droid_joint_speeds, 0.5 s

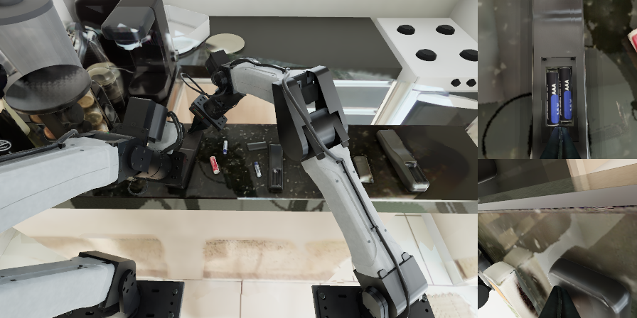R joints 31 151 130 -46 -40 57, 440 162 25, -7 70 -71, -32 -69 -65, 0. L joints -12 67 31 -23 -2 -3, 272 179 59, 51 -7 -86, -15 -99 -1, 0. Camera -84 8 550, 62 3 -78, 3 -100 -1

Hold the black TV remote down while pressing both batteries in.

[0.01, 0.10, 0.34, -0.25, 0.01, 0.01, 1.00, 0.02, 0.21, 0.03, 0.19, 0.01, 0.00, 0.28]
